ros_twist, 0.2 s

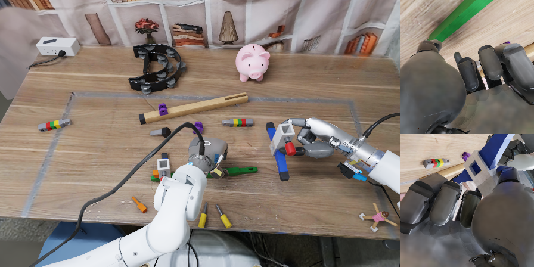R 477 -203 167, -12 86 -50, -99 -14 0, 30, tips -38 -145 234, -37 -186 234, -9 -140 134, 11 -142 126, 27 -153 114. L 457 -60 69, 4 -23 -97, 99 11 2, 31, tips -40 149 228, -40 187 228, -13 148 138, 9 151 137, 24 157 119. Camera 111 -3 786, 53 2 -85, 3 -100 0

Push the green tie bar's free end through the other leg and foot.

right_twist: {linear: {x: 0.000, y: 0.000, z: 0.000}, angular: {x: 0.00, y: 0.00, z: 0.00}}
right_gripper: {position: 0.000}
right_thumb: {thumb_x: 0.000, thumb_y: 0.000, thumb_z: 0.000}
right_index: {index_x: 0.000, index_y: 0.000, index_z: 0.000}
right_middle: {middle_x: 0.000, middle_y: 0.000, middle_z: 0.000}
right_ring: {ring_x: 0.000, ring_y: 0.000, ring_z: 0.000}
right_little: {little_x: 0.000, little_y: 0.000, little_z: 0.000}
left_twist: {linear: {x: 0.004, y: -0.012, z: -0.021}, angular: {x: 0.05, y: 0.06, z: 0.08}}
left_gripper: {position: 0.033}
left_thumb: {thumb_x: 0.000, thumb_y: 0.000, thumb_z: 0.000}
left_index: {index_x: 0.000, index_y: 0.000, index_z: 0.000}
left_middle: {middle_x: 0.000, middle_y: 0.000, middle_z: 0.000}
left_ring: {ring_x: 0.000, ring_y: 0.000, ring_z: 0.000}
left_little: {little_x: 0.000, little_y: 0.000, little_z: 0.000}
